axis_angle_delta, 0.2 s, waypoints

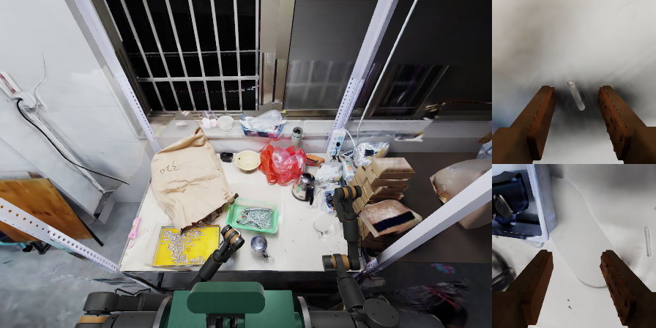R 520 -504 102, 17 -1 -99, -98 -10 -17, 29. L 344 52 12, 0 1 -100, 83 -56 -1, 26. Camera -41 -54 1179, 64 2 -76, 0 -100 -3

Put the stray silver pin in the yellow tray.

right position: 0.0 0.0 0.0; rotation: -0.51 0.17 -0.85 0.1; gripper: 2.9
left position: 0.0 0.0 0.0; rotation: -0.37 -0.92 0.09 0.1; gripper: 2.5
